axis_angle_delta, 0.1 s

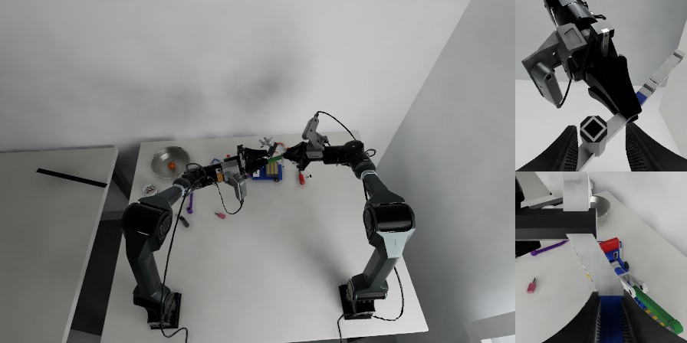R 422 -113 240, 35 81 -47, 90 -42 -6, 16. L 385 -23 276, 26 -97 0, -8 -2 -100, 37. Camera -187 15 1029, 57 -2 -82, -4 -100 -1

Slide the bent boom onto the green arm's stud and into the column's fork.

right gripper: 0.0
left position: 0.7 -1.9 0.5; rotation: -0.61 -0.55 0.57 0.4; gripper: 3.8
